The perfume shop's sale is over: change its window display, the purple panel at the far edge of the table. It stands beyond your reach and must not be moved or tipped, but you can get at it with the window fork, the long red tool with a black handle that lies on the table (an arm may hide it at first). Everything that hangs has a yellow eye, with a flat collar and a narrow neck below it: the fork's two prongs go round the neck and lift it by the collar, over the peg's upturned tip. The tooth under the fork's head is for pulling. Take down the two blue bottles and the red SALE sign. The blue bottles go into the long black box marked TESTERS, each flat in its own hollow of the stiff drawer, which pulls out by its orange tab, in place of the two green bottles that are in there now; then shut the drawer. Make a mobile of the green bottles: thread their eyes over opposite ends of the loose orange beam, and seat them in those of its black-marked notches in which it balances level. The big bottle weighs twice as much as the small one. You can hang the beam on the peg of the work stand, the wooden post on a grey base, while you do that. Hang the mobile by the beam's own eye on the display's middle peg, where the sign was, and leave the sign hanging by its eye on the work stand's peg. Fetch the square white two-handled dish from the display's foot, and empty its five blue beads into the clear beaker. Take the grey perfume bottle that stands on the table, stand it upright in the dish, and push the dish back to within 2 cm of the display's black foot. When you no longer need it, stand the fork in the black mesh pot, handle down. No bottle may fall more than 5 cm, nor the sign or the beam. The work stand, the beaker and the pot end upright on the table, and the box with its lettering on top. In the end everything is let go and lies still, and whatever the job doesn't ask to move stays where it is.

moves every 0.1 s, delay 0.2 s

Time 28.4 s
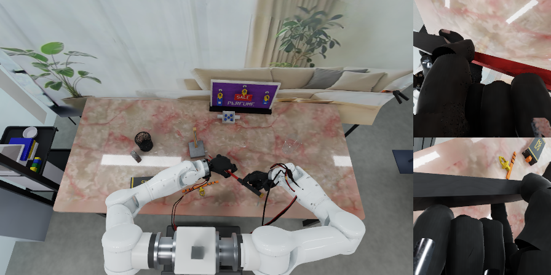C564 R545801339400498502502400493025e614724272 L531800349556572459560498580008e414758302

R499501499499500500478
hold
hold
L500500501501500500523
L500500501501500500523
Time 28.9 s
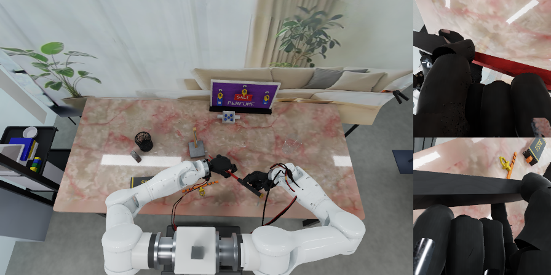C564 R545801339400498502502400493025e614724272 L531800348556572459560498580007e414758302

L497493503500500500513
L493487504
L485478507500499500500
L480473507501497501500
R502498508500504500490 L469484501501491503500
